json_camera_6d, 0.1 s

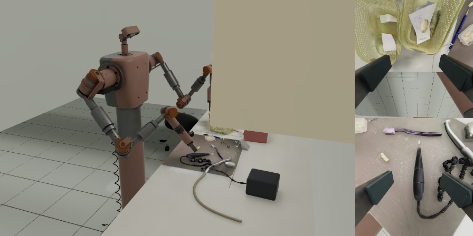R 88 169 1835, 54 71 46, 29 35 -89, 78. L 251 -73 2247, 2 93 36, -35 34 -87, 78. Camera 859, 0 -94 -34
{"right": {"position": [0.088, 0.169, 1.835], "rotation": [0.789, -0.614, 0.021, 0.295, 0.348, -0.890], "gripper": 0.078}, "left": {"position": [0.251, -0.073, 2.247], "rotation": [0.936, 0.108, -0.334, -0.350, 0.341, -0.872], "gripper": 0.078}}

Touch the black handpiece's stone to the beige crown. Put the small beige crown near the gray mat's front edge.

{"right": {"position": [0.091, 0.170, 1.832], "rotation": [0.792, -0.609, 0.036, 0.294, 0.330, -0.897], "gripper": 0.078}, "left": {"position": [0.251, -0.073, 2.247], "rotation": [0.936, 0.108, -0.334, -0.351, 0.340, -0.873], "gripper": 0.078}}
